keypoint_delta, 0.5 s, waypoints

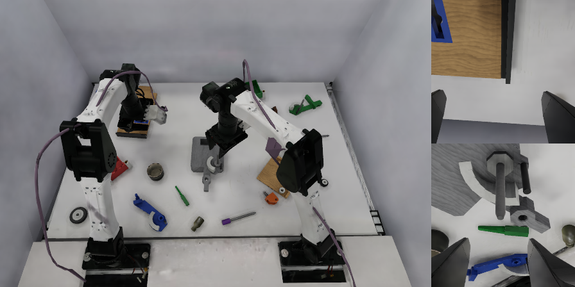R 14 708 412, 0 100 -2, 62 -1 -79, 44. L -310 749 560, -1 99 12, -8 12 -99, 74. Camera 852, 1 85 53, 100 -1 0

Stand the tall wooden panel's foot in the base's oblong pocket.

R500500500497500504503500497 L501529501504495486505505487
